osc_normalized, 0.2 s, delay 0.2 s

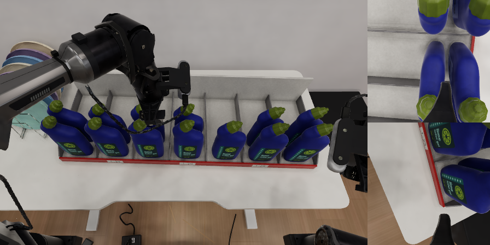R 176 -326 309, 36 0 -93, 90 -25 35, 60. L 299 60 283, 7 -11 -99, -100 -3 -6, 60. Camera 1 4 725, 51 -1 -86, -1 -100 1

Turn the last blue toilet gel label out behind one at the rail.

[0.000, 0.000, 0.000, 0.000, 0.000, 0.000, -0.20, -0.167, 0.341, 0.041, 0.000, -0.114, 0.073, -0.21]
